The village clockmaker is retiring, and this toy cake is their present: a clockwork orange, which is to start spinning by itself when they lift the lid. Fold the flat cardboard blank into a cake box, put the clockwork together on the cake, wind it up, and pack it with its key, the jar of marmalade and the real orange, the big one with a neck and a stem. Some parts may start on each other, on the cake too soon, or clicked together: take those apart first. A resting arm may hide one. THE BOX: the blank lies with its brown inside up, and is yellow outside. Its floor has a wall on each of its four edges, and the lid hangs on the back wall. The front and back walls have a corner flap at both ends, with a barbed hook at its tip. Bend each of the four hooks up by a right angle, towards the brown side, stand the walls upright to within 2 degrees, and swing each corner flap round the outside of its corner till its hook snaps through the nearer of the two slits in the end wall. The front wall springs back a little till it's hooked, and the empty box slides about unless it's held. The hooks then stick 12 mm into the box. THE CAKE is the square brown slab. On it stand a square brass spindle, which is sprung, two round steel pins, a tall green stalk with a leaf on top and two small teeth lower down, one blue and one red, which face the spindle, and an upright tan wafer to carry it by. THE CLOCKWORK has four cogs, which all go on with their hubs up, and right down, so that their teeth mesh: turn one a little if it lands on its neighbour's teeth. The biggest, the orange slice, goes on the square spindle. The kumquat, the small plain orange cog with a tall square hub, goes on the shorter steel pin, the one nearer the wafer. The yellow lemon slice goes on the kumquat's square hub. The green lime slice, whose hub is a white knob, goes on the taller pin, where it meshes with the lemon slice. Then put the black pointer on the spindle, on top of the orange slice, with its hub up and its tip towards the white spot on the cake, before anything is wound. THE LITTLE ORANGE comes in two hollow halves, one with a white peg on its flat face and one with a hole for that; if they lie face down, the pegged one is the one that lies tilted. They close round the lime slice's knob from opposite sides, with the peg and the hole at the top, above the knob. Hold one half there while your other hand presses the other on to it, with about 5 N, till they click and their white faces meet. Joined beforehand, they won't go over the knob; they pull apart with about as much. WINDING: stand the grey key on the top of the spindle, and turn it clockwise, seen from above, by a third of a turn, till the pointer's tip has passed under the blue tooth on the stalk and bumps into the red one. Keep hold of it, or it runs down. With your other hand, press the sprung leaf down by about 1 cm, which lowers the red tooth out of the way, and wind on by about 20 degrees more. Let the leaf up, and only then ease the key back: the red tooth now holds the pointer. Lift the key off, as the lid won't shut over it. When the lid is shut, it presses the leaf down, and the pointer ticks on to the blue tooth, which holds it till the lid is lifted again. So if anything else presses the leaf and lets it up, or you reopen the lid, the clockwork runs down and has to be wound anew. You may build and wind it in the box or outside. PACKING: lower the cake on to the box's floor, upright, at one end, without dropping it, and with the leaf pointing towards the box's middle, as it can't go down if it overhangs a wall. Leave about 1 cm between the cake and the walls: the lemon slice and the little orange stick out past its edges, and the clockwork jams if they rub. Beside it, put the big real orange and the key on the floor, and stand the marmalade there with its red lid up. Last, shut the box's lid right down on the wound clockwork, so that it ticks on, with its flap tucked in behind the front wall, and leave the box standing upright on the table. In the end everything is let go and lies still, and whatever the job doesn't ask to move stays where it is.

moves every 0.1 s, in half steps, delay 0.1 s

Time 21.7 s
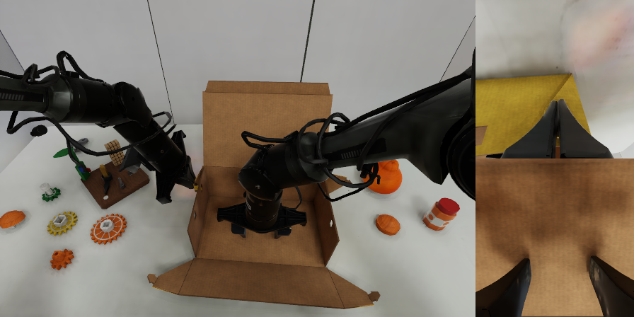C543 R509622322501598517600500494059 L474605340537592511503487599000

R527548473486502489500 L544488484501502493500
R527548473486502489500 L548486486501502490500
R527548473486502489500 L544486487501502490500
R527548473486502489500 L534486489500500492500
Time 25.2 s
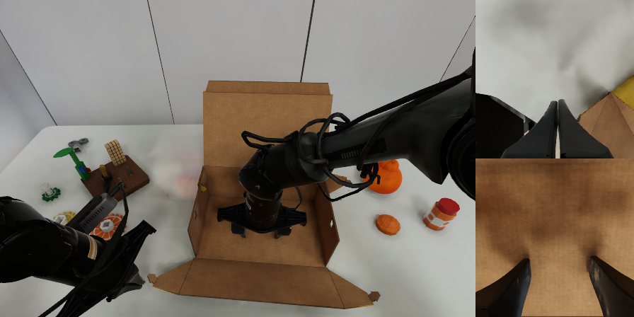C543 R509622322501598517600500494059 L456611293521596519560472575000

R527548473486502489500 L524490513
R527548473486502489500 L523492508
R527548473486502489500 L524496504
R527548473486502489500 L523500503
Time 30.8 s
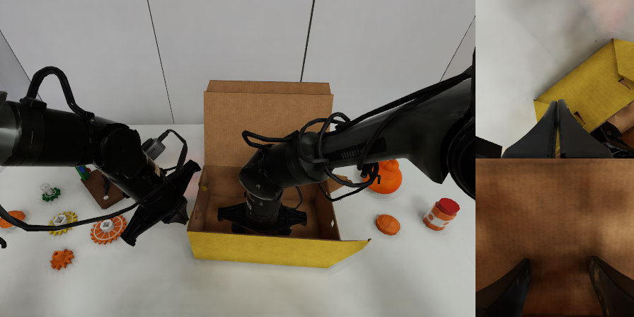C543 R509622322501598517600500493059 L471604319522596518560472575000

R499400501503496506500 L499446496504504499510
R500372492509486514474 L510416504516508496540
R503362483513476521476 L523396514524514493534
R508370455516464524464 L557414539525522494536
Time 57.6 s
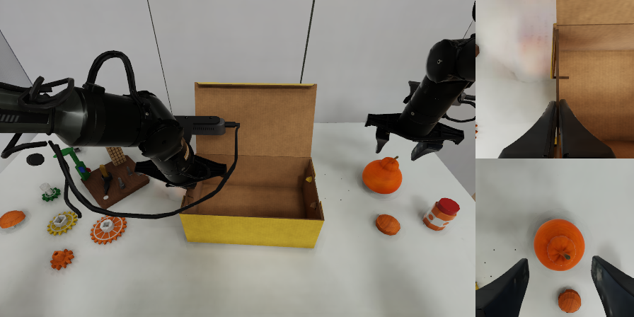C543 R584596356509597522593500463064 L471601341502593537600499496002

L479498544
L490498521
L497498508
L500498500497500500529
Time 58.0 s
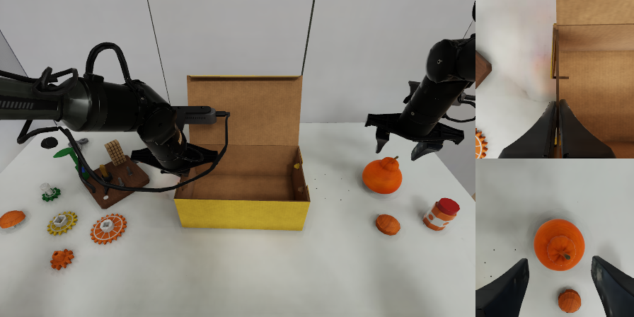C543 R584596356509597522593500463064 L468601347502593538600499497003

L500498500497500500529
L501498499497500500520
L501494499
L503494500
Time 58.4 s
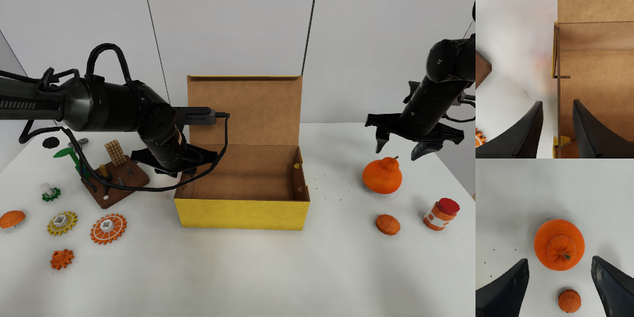C543 R584596356509597522593500463064 L467602347502593537600500497030

L503494500
L503494500
L503470500501500499500
L500444500
L494414500510500493506
L489392503517502489506
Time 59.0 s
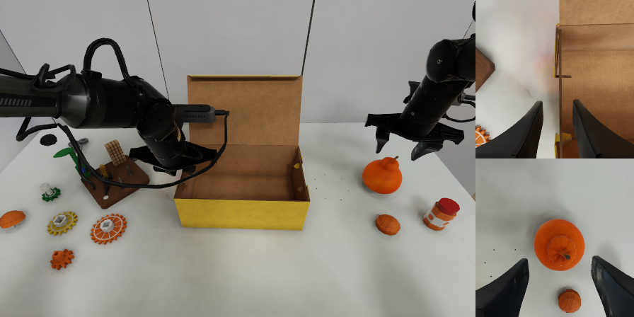C543 R584596356509597522593500463064 L467597347502593538600500496032

L459390510523498486510
L429400514523492489507
L397438521516484493500
L383468527510480496500
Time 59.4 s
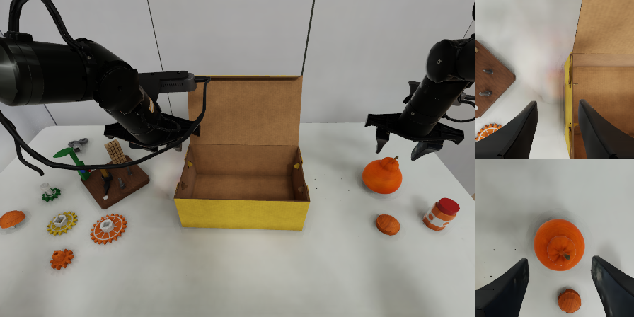C543 R584596356509597522593500463064 L457581350505587549600494500041

L378504529503480500500
L380524527497480503500
L385542527494480503500
L391558527492482503500
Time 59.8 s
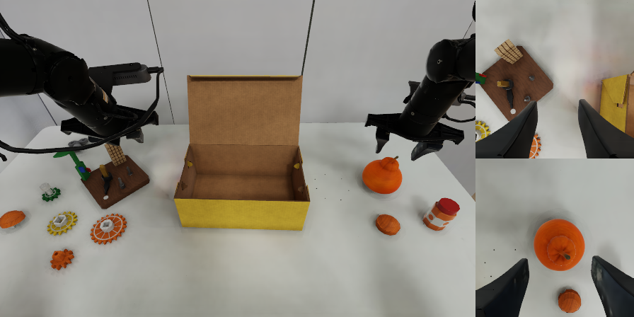C543 R584596356509597522593500463064 L436584354497588548599496513041

L398572526489484503500
L402578524487484501500
L421574523489488500500
L438566523494490500500
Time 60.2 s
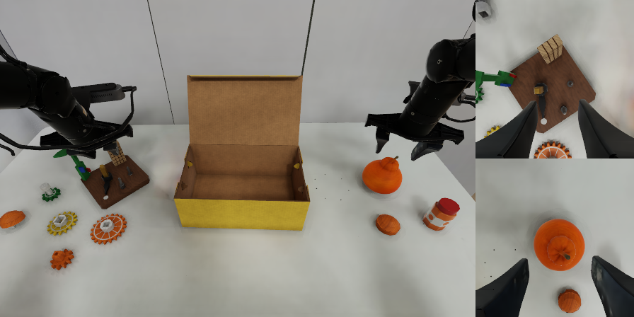C543 R584596356509597522593500463064 L418598357490591539597500523041

L468556521
L489550517
L501530513
L501514507
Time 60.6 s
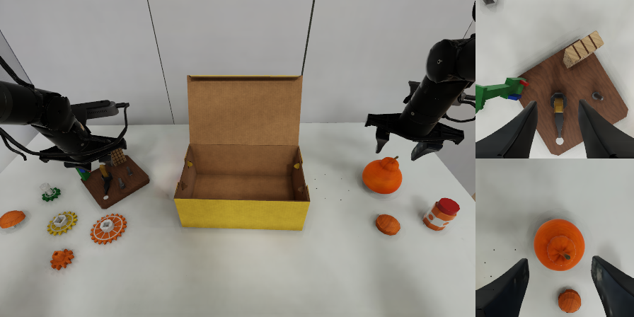C543 R584596356509597522593500463064 L414608359490592538597500525041

L501500504
L501496504
L503496503
L503496503
L503496503
L503496503
L501496504
L500496503
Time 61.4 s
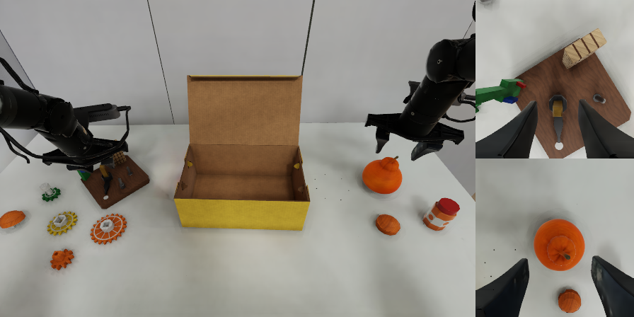C543 R584596356509597522593500463064 L414608359490592539597500525041

L500496503
L500496503
L501496501
L500496503
L500496503
hold
L501496501
L501496501
hold
L500496503
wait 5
R501516501
R501530504
R501544504
R503552503
R504550501
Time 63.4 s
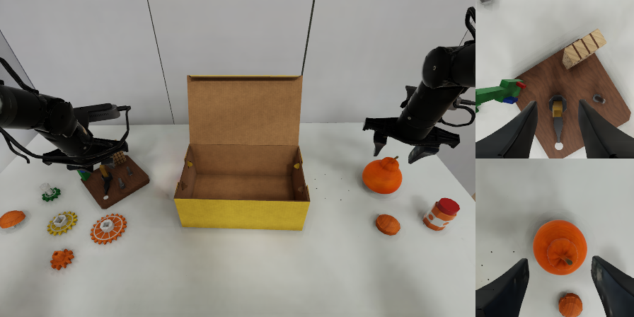C543 R584601356508597522593500463064 L414608359490592539597500525041

R504542501
R504526501
R504514501
R504508501501500499460
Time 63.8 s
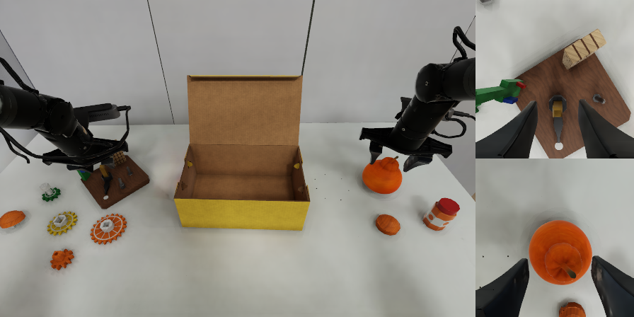C543 R584606356508597522593500463064 L414608359490592539597500525041

R503506500501500499460
R503506500501500499460
R501506501501500499467
R500506500501500499471
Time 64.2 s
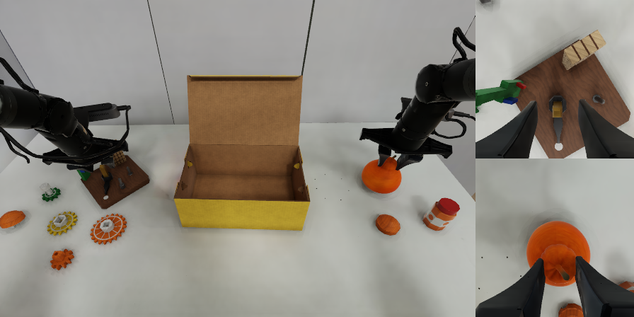C543 R584606356508597522593500463030 L414608359490592539597500525041

R501506499501500499471
R500504500501500499471
R499480499
R494456497501498499490
R466438492504494499490
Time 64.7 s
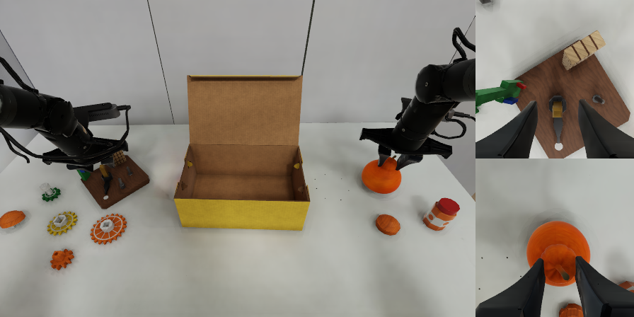C543 R584606356508597521593500462030 L414608359490592539597500525041

R442422490507490499490
R408410487514484500490
R390408483517480500490
R380408476517480500490
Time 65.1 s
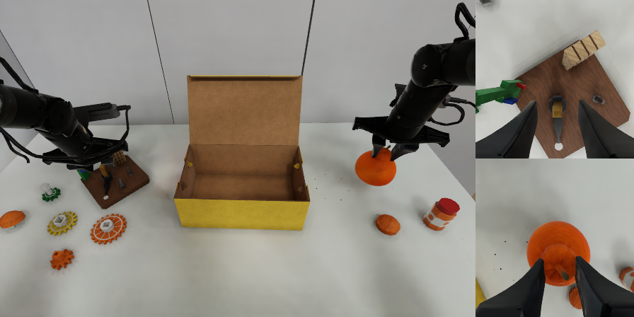C543 R572594354507596526595502469030 L414608359490592539597500525041

R378412472516480501490
R377418471514480503490
R377420471516478504490
R373426472514478506490
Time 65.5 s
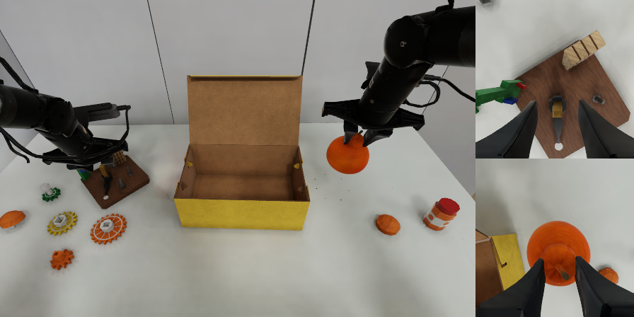C543 R552582350502595532598505481029 L414608359490592539597500525041

R368428476514476506490
R363440476511476506490
R361450475510476504490
R360468473506478503490
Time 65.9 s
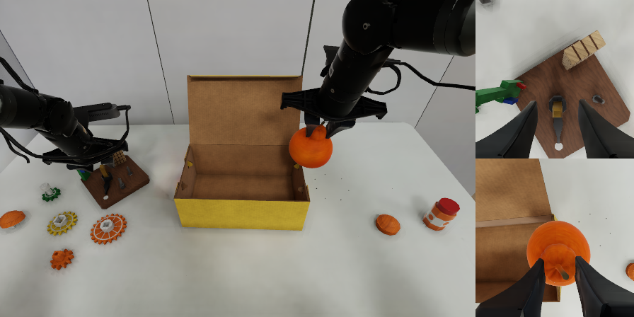C543 R529573346494593537599509495029 L414608359490592539597500525041

R359486475501478501490
R360504473500480500490
R360512473499482499490
R366514473500484500490
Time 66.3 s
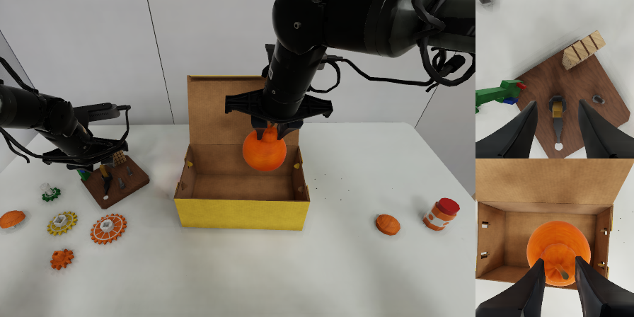C543 R506574341489593535599509507029 L414608359490592539597500525041

R370514475501486501490
R394508479504490501490
R415504486504492501490
R452498494
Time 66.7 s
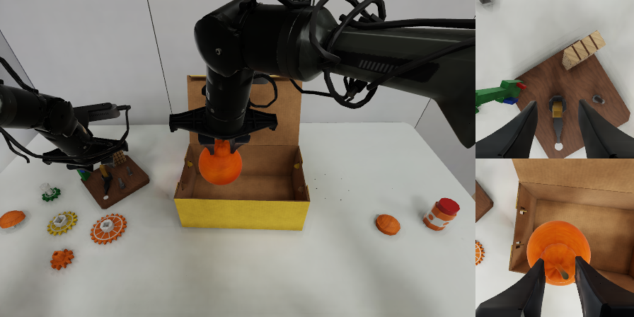C543 R487578337487593533599509514029 L414608359490592539597500525041

R479492499
R494488503
R497486503
R497486503
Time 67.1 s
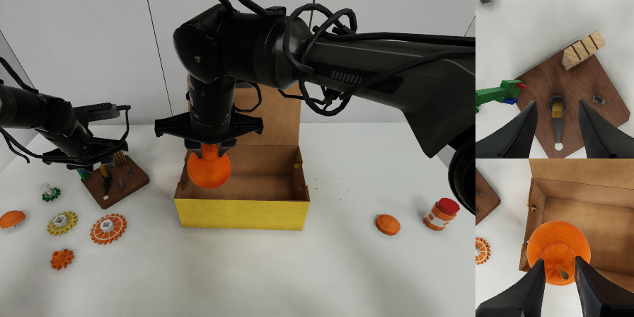C543 R485578337487594533599509514029 L414608359490592539597500525041

R496488501
R499490501
R499488501
R497490500
R496490501
R497490503
R497490500
R497490500
R497490500
R497488500
R496488501
R497490500
R497490500
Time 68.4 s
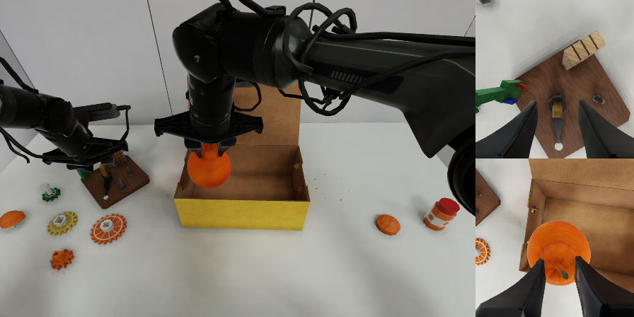C543 R485578337487593533599509514029 L414608359490592539597500525041

R497490500
R497490500
R497490500
R497490500
R497490500
R499492501
R499492501
R499492501
R497504503
R496514504
R496536504497500497490
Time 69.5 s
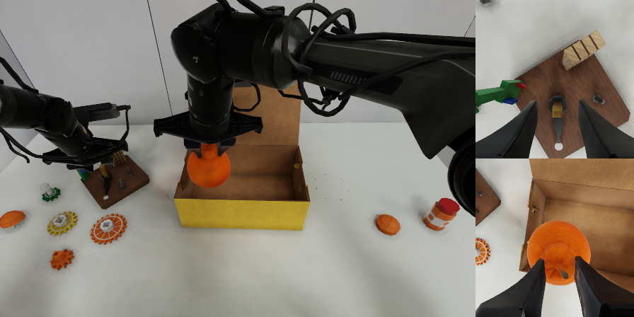C543 R484579337487593534599509515029 L414608359490592539597500525041

R494552503493500493490
R494570506489500489490
R493578507487500487490
R494578506487500487490
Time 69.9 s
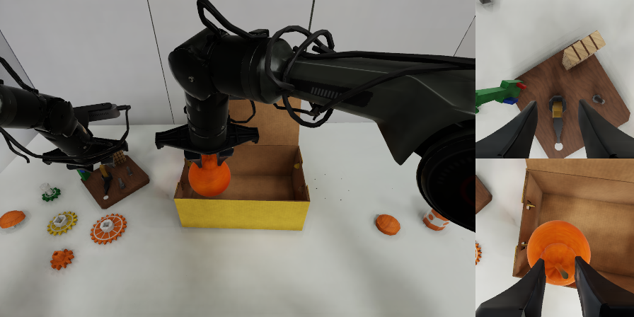C543 R483588338491595530599504514028 L414608359490592539597500525041

R497576506486502489490
R489568503489502492490
R480562500493500496490
R482550499
